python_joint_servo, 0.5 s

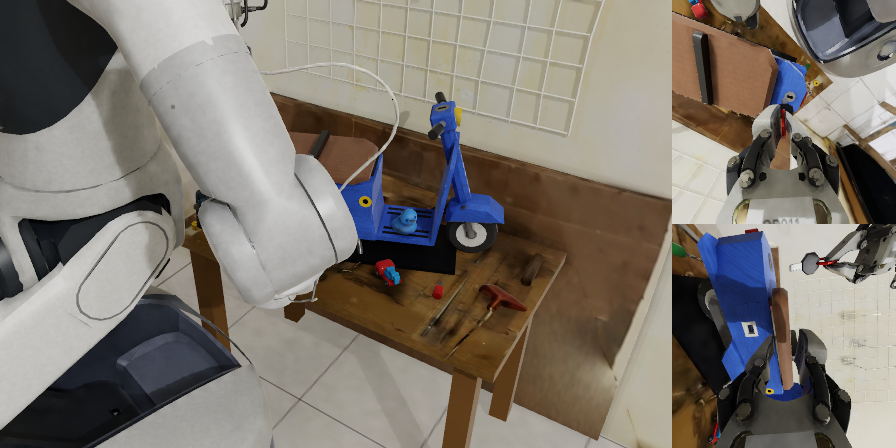R joints -86 -46 19 -86 -150 40 2, 289 -16 180, 57 82 1, 7 -6 100, 28. L joints 14 -45 15 -113 49 -45 -41, 303 116 260, -6 -22 -97, -85 53 -7, 4. Camera -219 -780 684, 54 64 -55, 76 -65 0
right.servo_j([-1.499, -0.796, 0.329, -1.506, -2.617, 0.690, 0.031])
right.gripper.move(0.028)
left.servo_j([0.241, -0.780, 0.261, -1.966, 0.851, -0.794, -0.710])
left.gripper.move(0.004)

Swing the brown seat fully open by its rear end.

right.gripper.move(0.030)
left.servo_j([0.109, -0.959, 0.421, -1.979, 0.941, -0.891, -0.775])
left.gripper.move(0.000)
